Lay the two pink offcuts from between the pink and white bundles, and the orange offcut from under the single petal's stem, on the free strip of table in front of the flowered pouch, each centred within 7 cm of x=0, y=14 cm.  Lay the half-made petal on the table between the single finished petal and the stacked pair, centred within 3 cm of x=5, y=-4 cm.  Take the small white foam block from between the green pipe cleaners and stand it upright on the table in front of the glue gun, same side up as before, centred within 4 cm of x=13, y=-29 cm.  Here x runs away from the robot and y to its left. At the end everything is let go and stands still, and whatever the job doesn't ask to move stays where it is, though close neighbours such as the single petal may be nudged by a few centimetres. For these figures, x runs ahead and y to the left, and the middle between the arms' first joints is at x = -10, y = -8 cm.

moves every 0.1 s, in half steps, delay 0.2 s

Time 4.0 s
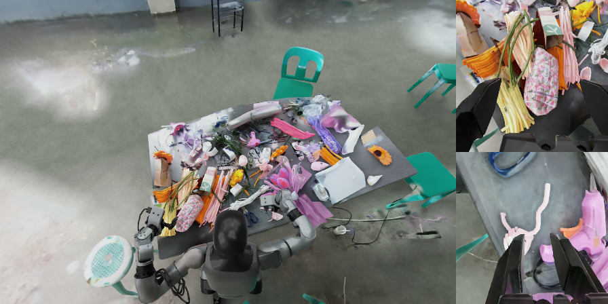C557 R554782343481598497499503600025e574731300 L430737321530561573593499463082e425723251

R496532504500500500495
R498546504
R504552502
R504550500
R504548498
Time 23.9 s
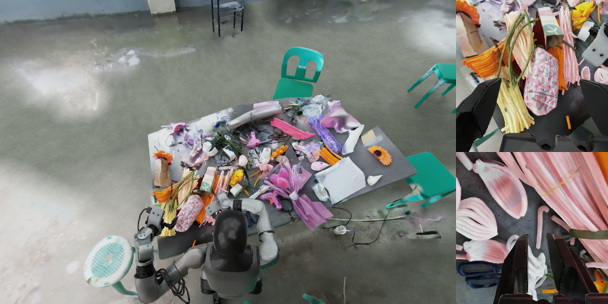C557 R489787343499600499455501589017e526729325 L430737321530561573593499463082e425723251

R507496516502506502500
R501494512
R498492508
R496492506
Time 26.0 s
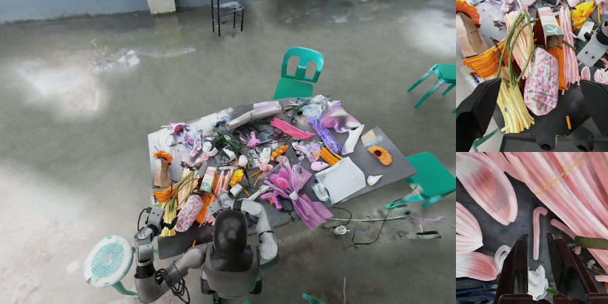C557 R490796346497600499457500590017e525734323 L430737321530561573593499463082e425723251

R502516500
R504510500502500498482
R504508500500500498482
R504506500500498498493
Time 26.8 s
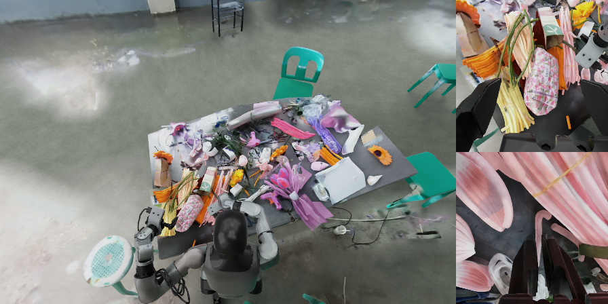C557 R490798346497600499456500590005e524736323 L430737321530561573593499463082e425724251

R502498492
R500484492
R500470492
R498432496
R496400496
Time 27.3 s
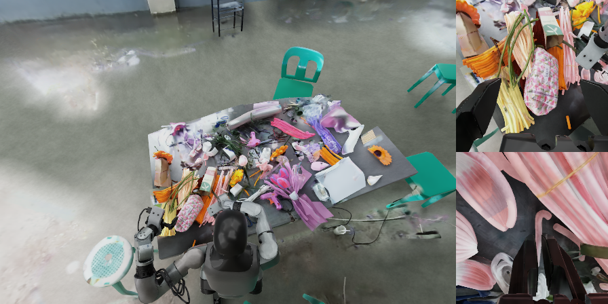C557 R490794346499600501455499589005e525733324 L430737321530561573593499463082e425724251

R496424494
R493466488
R496494490
R498494496
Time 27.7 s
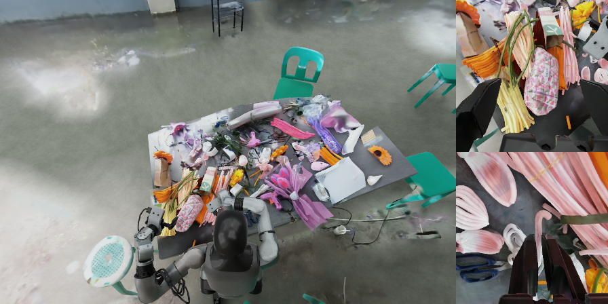C557 R490784346499600501455499589005e527727325 L430737321530561573593499463082e425724251

R498494496
R498494496
R498496498
hold
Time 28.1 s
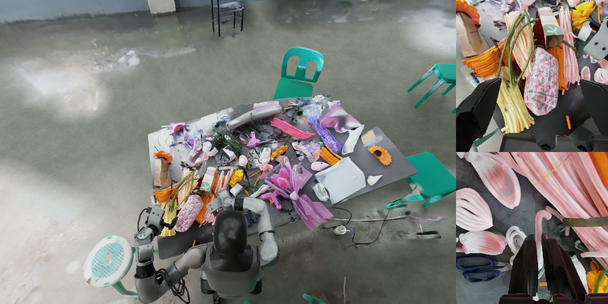C557 R490784345499600500455499590005e527727325 L430737321530561573593499463082e425724251

hold
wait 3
R477500479500496500496
R456502460500490500496
R444504449502488500496
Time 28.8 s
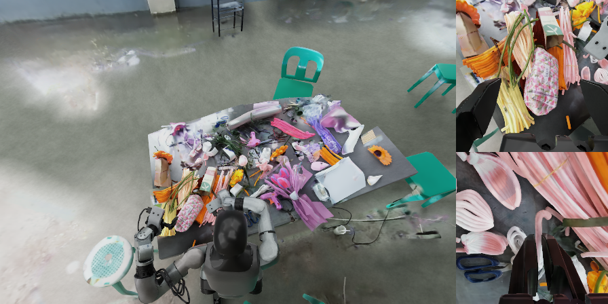C557 R488784343498600499455500589005e524727325 L430737321530561573593499463082e425724251

R439504445500486500496
R439504445500486500496
R439504447500488500496
R444504451502490500496
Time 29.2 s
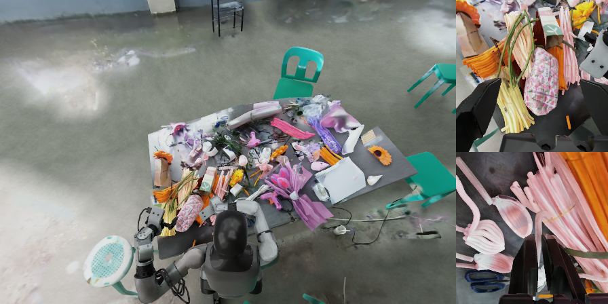C557 R477784333498600499446500584005e516728322 L430737321530561573593499463082e425724251

R444504449502490500496
R443504447500488500496
R442506449500488500496
R442506449500488500496
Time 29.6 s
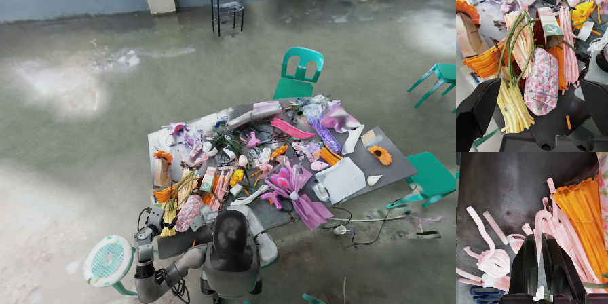C557 R466784323498600499439499579005e506729316 L430737321530561573593499463082e425724251

R442506449500488500496
R452522462500490500496
R463534472500492500496
R473540483
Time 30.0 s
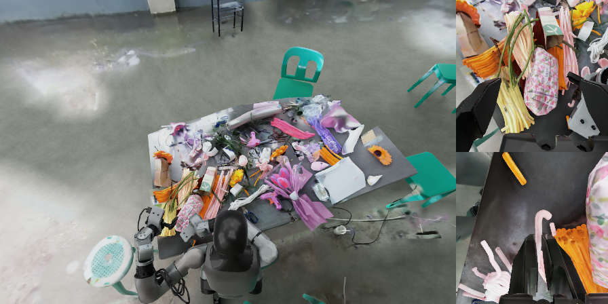C557 R456786313498600498433501575005e498730308 L430737321530561573593499463082e425724251

R486530495504496500496
R496528504
R502530508
R502530504
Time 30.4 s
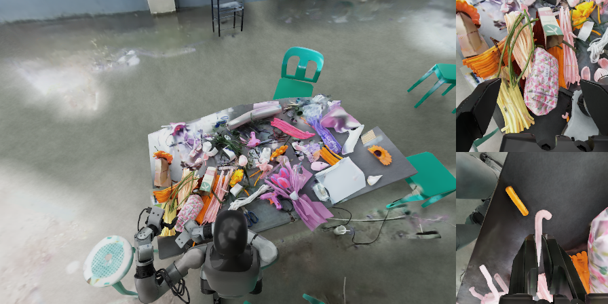C557 R454790312498600498433500574005e495733302 L430737321530561573593499463082e425724251

R500526502
R502522504
R502522504
R502522504
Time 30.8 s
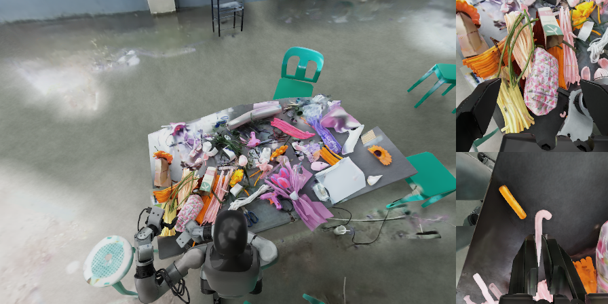C557 R453794312498600498433500574005e494735299 L430737321530561573593499463082e425724251

R502522504
R502514506504498498514
R502508506506498498514
R502504506504496498510
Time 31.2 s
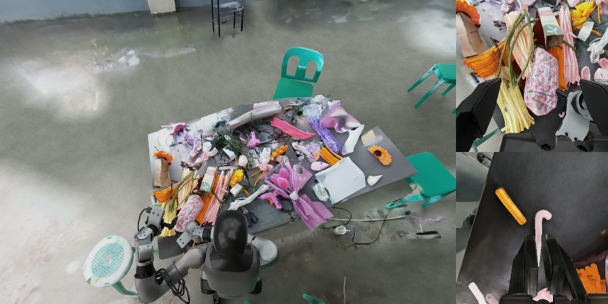C557 R453797312497600497433500575007e493736296 L430737321530561573593499463082e425724251

R504504504
R502504500
R502504500
R502504502
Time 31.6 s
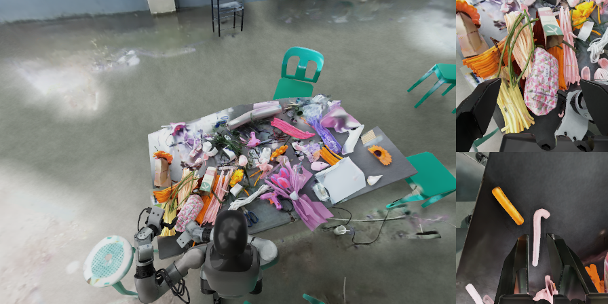C557 R453797312498600498433500574017e493737295 L430737321530561573593499463082e425724251

hold
hold
hold
hold
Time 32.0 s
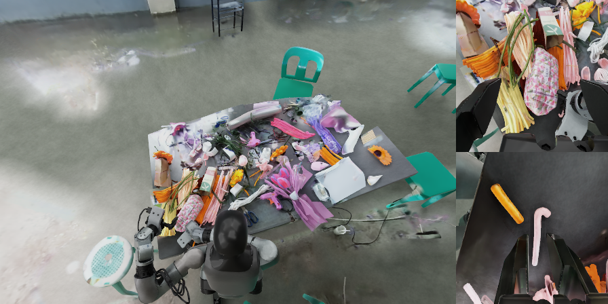C557 R454798313498600499432499573017e493737294 L430737321530561573593499463082e425724251

hold
hold
hold
R500468498
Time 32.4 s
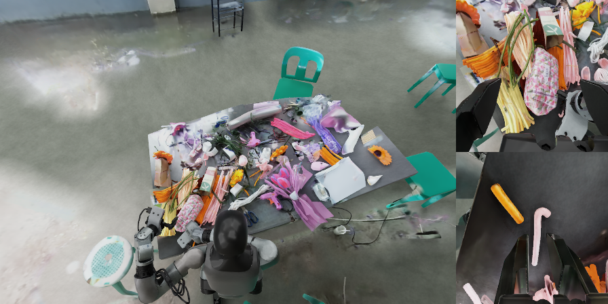C557 R454798313498600499432499573017e493736296 L430737321530561573593499463082e425724251

R500434498
R512422501494514504533
R522434495486524507533
R535454516484536511520
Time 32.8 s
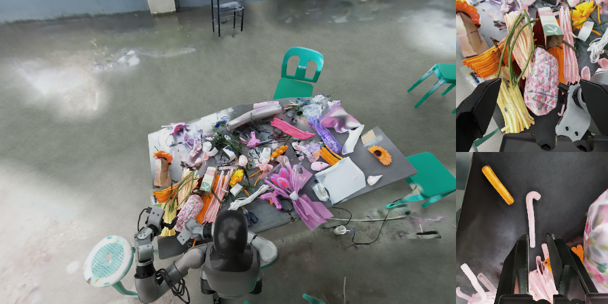C557 R454789315498600502432497573029e496733304 L430737321530561573593499463082e425724251

R535468524487538513500
R539478530487540515500
R537478530489540517500
R538480534491542516523
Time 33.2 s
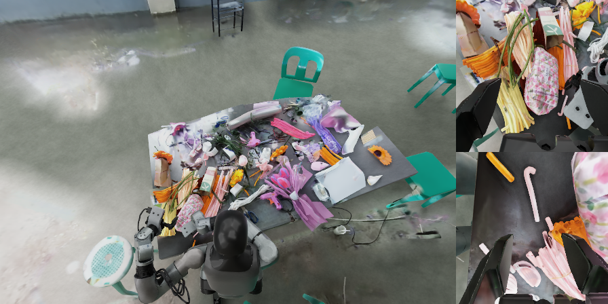C557 R462784321493600496451500587049e504731314 L430737321530561573593499463082e425724251

R536480540493542516523
R536484546495542518513
R534486548495540518500
R534490552497540518500
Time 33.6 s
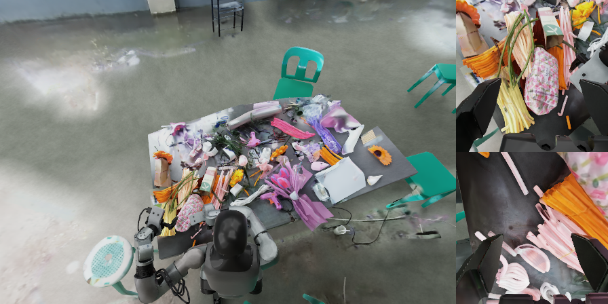C557 R471783328484599495476501597071e514734320 L430737321530561573593499463082e425724251

R535492558499540518500
R539494562501542520500
R539494566503544520500
R531490565505540518500
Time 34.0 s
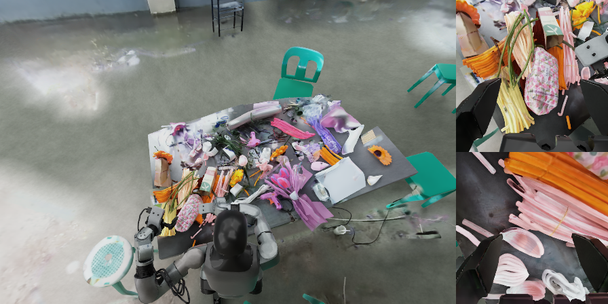C557 R480786337476597496502504600071e523738322 L430737321530561573593499463082e425724251

R527488561507534516500
R523488553507528514500
R512486537507518512500
R507484532506514510500
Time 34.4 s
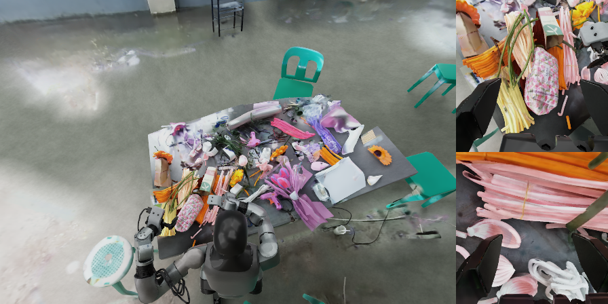C557 R487787345469595503523504597071e529741321 L430737321530561573593499463082e425724251

R507486532506514508500
R510486534506514508500
R507486530506512508500
R507486528506512508500
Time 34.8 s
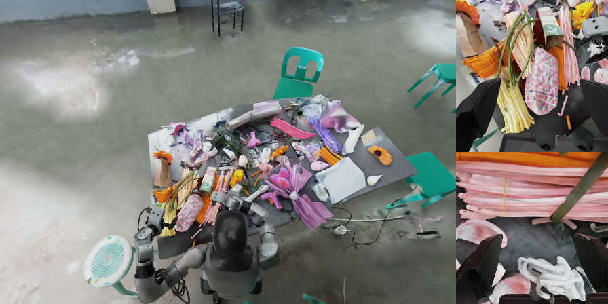C557 R489788349467594507531504595071e532743321 L430737321530561573593499463082e425724251

R507486526506512508500
R507484526506510508500
R505484526506510506500
R501484522506506506500
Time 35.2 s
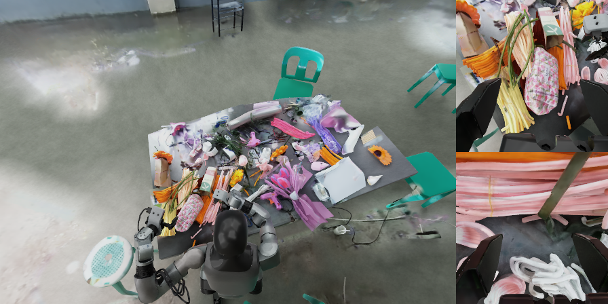C557 R491788351466594509536504593071e533744321 L430737321530561573593499463082e425724251

R499484516504504506500
R495484512504502506500
R497482512504502504500
R495484512
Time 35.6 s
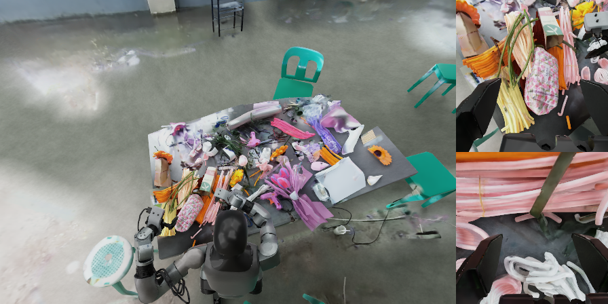C557 R492788352465593511539504592071e533744320 L430737321530561573593499463082e425724251

R494484510
R496486508
R496490506
R498492504
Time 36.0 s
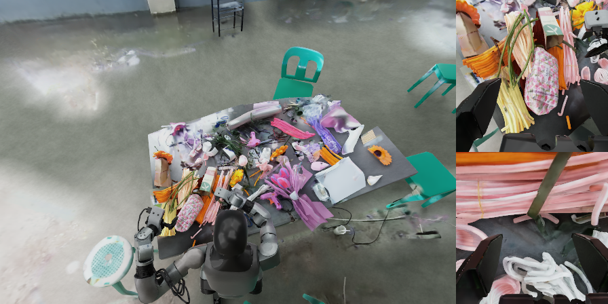C557 R491787353464593512539504592071e533744321 L430737321530561573593499463082e425724251

R500496502
hold
hold
hold
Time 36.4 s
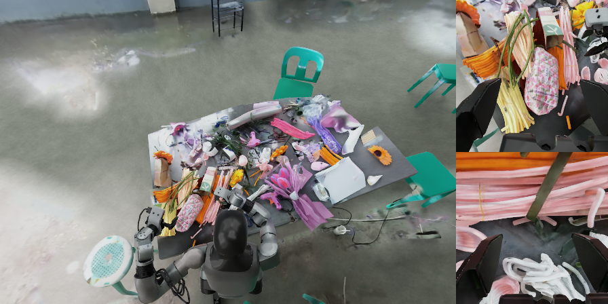C557 R491786353464592512539503592071e533743321 L430737321530561573593499463082e425724251

hold
R498514502
R494526502
R492538502500502500500
R490542500
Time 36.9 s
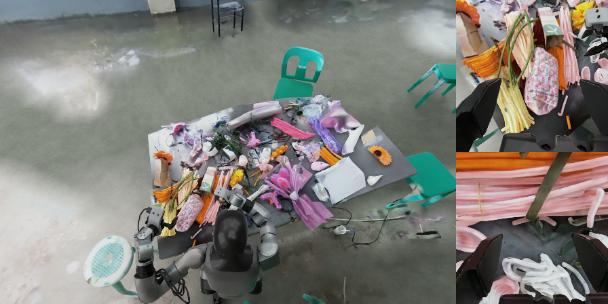C557 R491789354464592513540503592071e532744320 L430737321530561573593499463082e425724251

R492542500
R494544502
R496538500
R496532498
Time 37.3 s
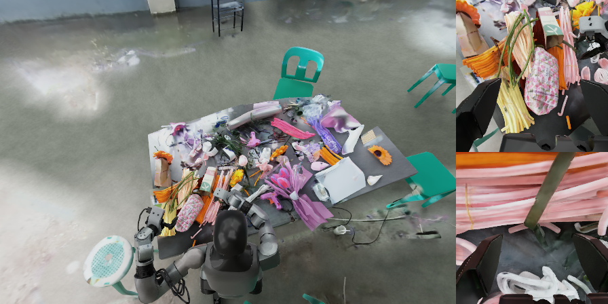C557 R490795354464592513541503591071e530746319 L430737321530561573593499463082e425724251

R494522496
R496518496
R498512496500500500485
R498508494498500500485
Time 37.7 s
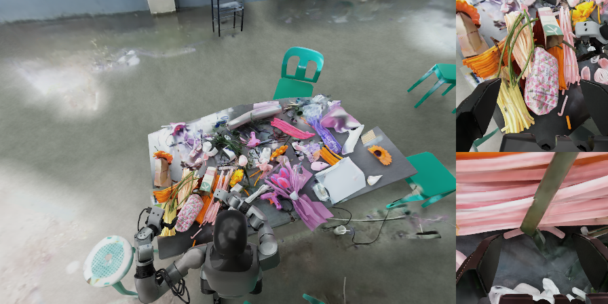C557 R489798355464592514541502591071e530747318 L430737321530561573593499463082e425724251

R498508490498500500491
R498508490496500500495
R498508490496500500495
R500508492496500498495
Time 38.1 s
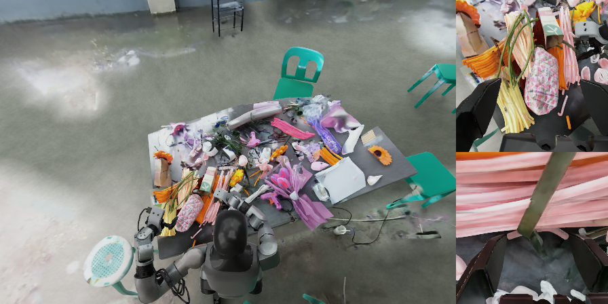C557 R489798355464592515541501591062e529747318 L430737321530561573593499463082e425724251

R506506490498500498505
R511504487
R511502483
R517500487
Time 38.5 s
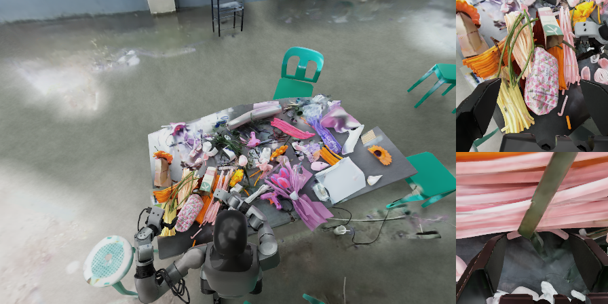C557 R490798354464592515541501591062e530748318 L430737321530561573593499463082e425724251

R514486491
R508472494
R500430494
R496396496
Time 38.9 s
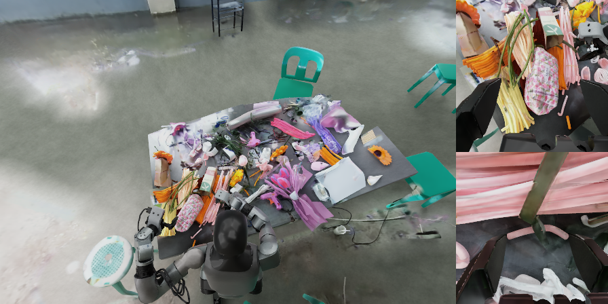C557 R492795353466593515541501591062e533746319 L430737321530561573593499463082e425724251

R496420496
R498466492
R498494494
R498496498
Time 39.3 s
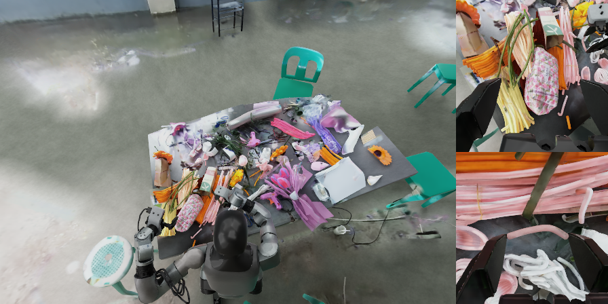C557 R492784353466593515541501591062e533743321 L430737321530561573593499463082e425724251

R498496498
R498496500
hold
hold
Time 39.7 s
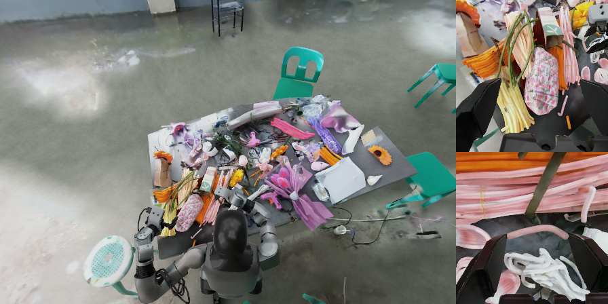C557 R492784353465593514541502591062e533743321 L430737321530561573593499463082e425724251

hold
hold
R483500477500496500500
R468500449500492500500
R461502436500492500500
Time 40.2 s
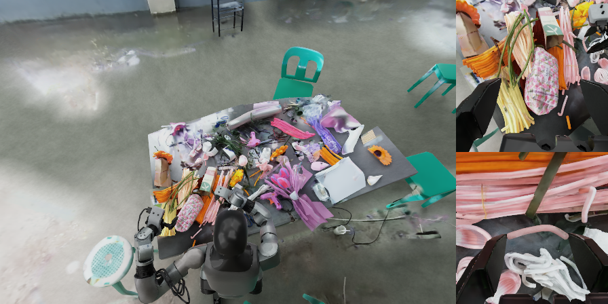C557 R491783352465592514540502591062e533743321 L430737321530561573593499463082e425724251

R459502430498492500500
R454504418494490500500
R454506416494488502500
R454506416494488500500
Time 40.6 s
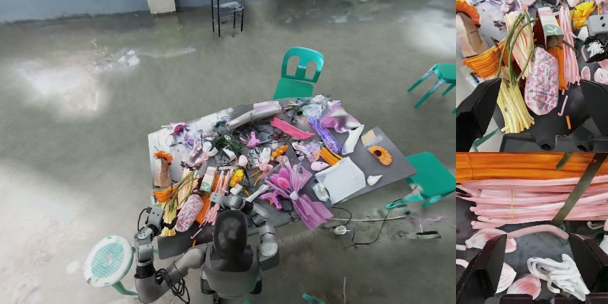C557 R484784342465592514536499593062e531743321 L430737321530561573593499463082e425724251

R456506418494488500500
R458506420494490500500
R458506422494490500500
R458506422496490498500
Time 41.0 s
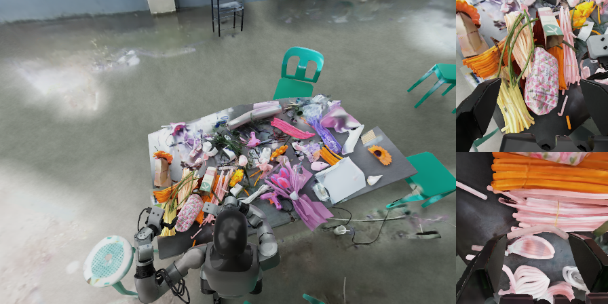C557 R476784330463592511530500595062e526745319 L430737321530561573593499463082e425724251

R460506424496490498500
R460508422496490498500e472496493
R458510422496490498500e472490493
R458510424496490498500
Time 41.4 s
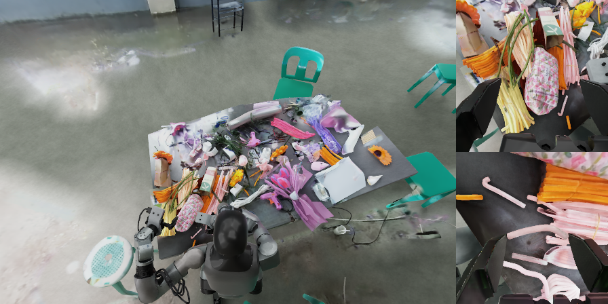C557 R468784317462592509524500597062e519747316 L430737321530561573593499463082e425724251

R467528431494492500500
R478540453496496500500
R485546471
R489530482502498500500
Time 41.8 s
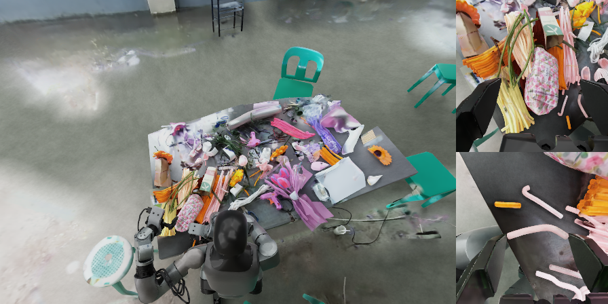C557 R463787307462592505520503598062e515747314 L430737321530561573593499463082e425724251

R496528490
R498526492
R498528492
R498524494
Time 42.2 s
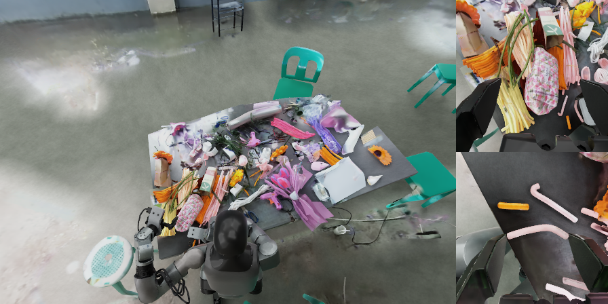C557 R462792306462592506519501598062e515749312 L430737321530561573593499463082e425724251

R500522494
R500522494
R500522492
R500520494
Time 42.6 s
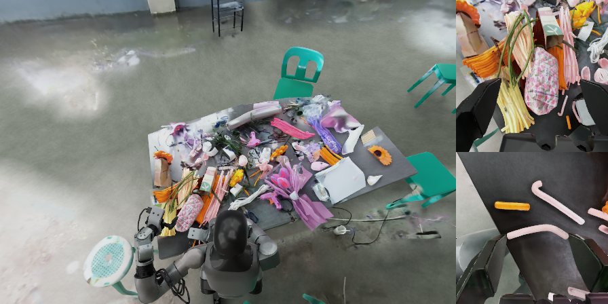C557 R462795306462592506519501598062e515750311 L430737321530561573593499463082e425724251

R500514494498500498514
R500510494498500498508
R500506492
R498502490
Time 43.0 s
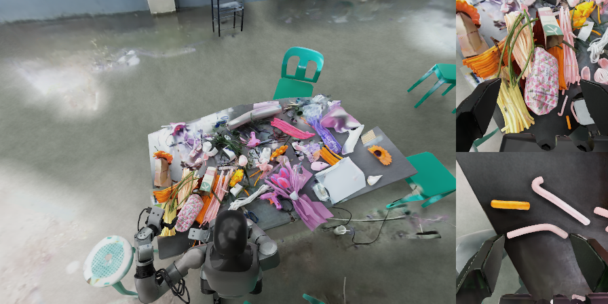C557 R462798306463593506519501598071e515750311 L430737321530561573593499463082e425724251

R498502492
R498502490
R500502492
R500502496
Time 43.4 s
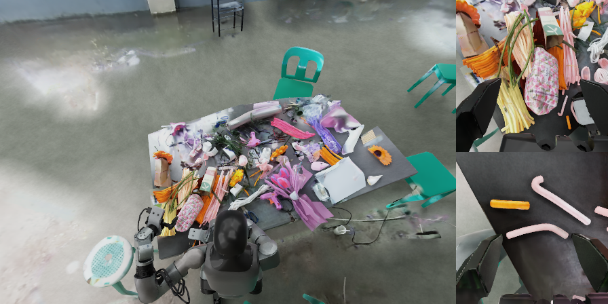C557 R462798306463593506519501598071e515750311 L430737321530561573593499463082e425724251

R500502496
hold
hold
hold
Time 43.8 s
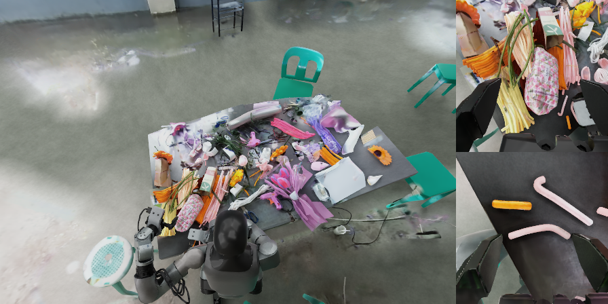C557 R462798305462592506519501598071e515750311 L430737321530561573593499463082e425724251

hold
R504466502
R506432506
R523412529498500506511
R540414550498502510511
R551436562501502512507
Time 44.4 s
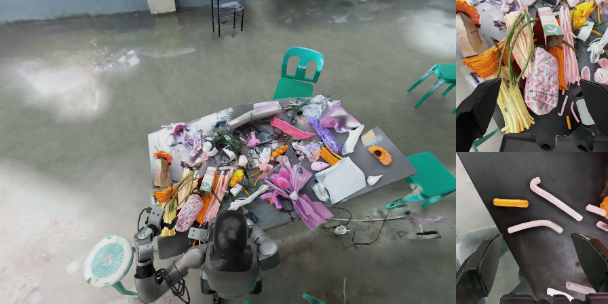C557 R465789309463593507520501598077e518749313 L430737321530561573593499463082e425724251

R547450558501502514500
R547460558503502514500e570470535
R534470544505502512500e558464531
R532472551507504512500
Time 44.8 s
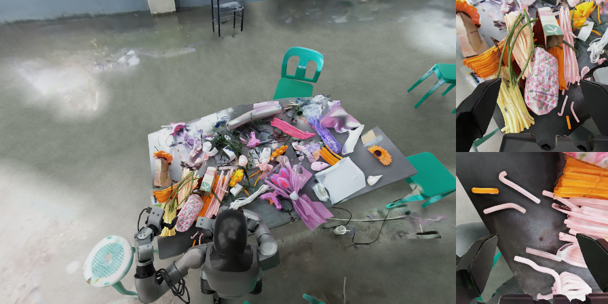C557 R475782319458591507522503597081e527746318 L430737321530561573593499463082e425724251

R532474549505504512500
R547470570509508512500
R535474554506506510500e551468510
R537478558508510510500e554464507
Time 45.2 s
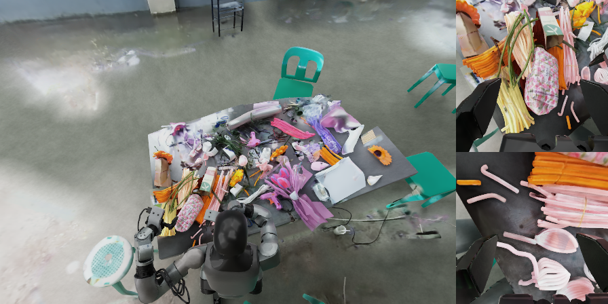C557 R481780325454589507524504597081e537742321 L430737321530561573593499463082e425724251

R539480564508514510500
R543482568509516512500
R533484557508512510500
R533484561511516512500
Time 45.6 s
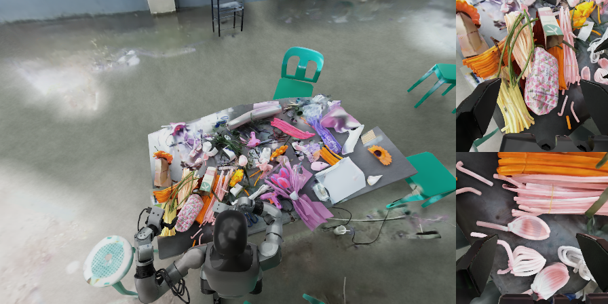C557 R489779334452587511531504595081e546739321 L430737321530561573593499463082e425724251

R539486568511522512500
R550486580513528511500
R537484568510522510500
R537486568512522509500
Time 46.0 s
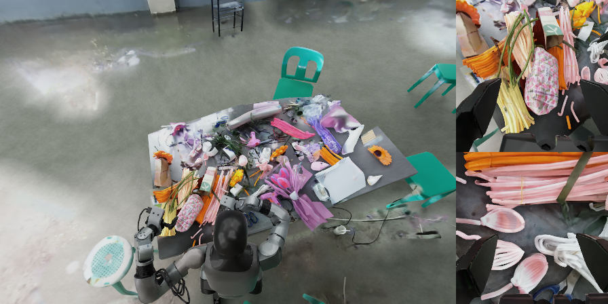C557 R498780343450584519542505591081e554737318 L430737321530561573593499463082e425724251

R544486574512524509500
R556488581512528509500
R543486570512524507500
R539484562512520505500
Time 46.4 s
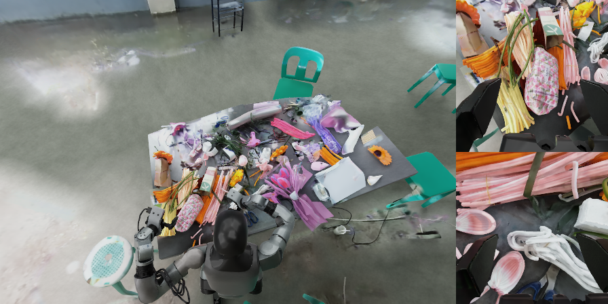C557 R504781351449582526552505585081e558737316 L430737321530561573593499463082e425724251

R533482557512518505500
R535482556512518505500
R530484549512516505500
R526482545512514503500
